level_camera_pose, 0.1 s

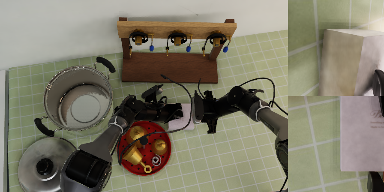R 187 960 267, -42 91 0, -1 -1 100, 16. L 120 937 270, 77 63 13, 62 -78 10, 3. Camera 987, 0 94 34, 100 0 0
R547740317458591500499499600016 L530734318577563513562422510003

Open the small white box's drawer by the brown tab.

R547740317458591500499499600006 L530736317575565512564424511003
